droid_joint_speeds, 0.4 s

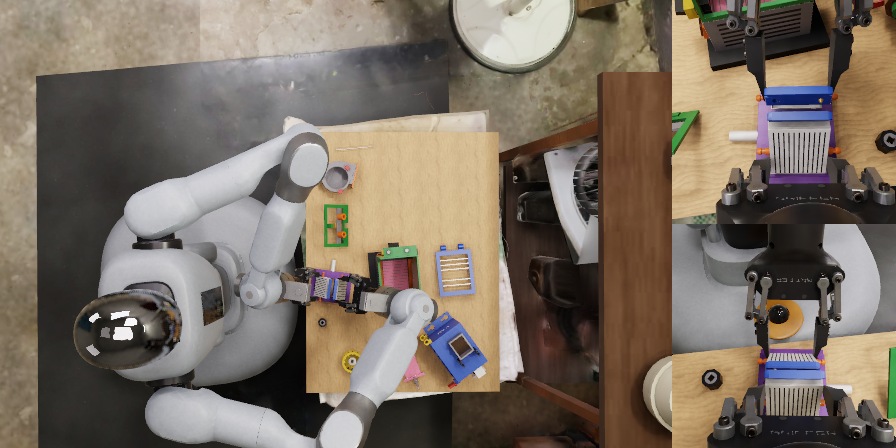R joints 32 73 -94 74 40 36 -76, 378 -30 88, -53 14 -83, 25 97 0, 54. L joints -27 -73 93 -128 -139 -21 -71, 324 -17 44, 44 -11 -89, -25 -97 -1, 54. Camera 343 132 1992, 2 1 -100, 99 -12 2

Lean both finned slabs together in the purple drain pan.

[-0.04, 0.01, -0.01, -0.02, -0.03, 0.01, 0.03, 0.88, 0.00, 0.00, 0.00, 0.00, 0.00, 0.00, 0.00, 0.88]
